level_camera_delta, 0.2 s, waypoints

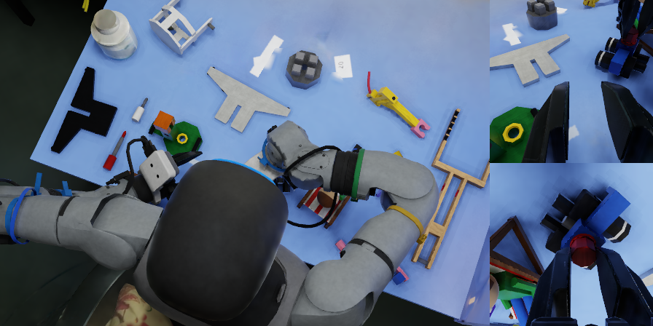R 65 948 204, 2 100 0, -59 1 81, 18. L -77 928 208, 83 30 48, 50 0 -86, 24. Camera 1008, 0 98 22, 100 0 0

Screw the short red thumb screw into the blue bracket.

R500502498500568501482 L500501500500502500501
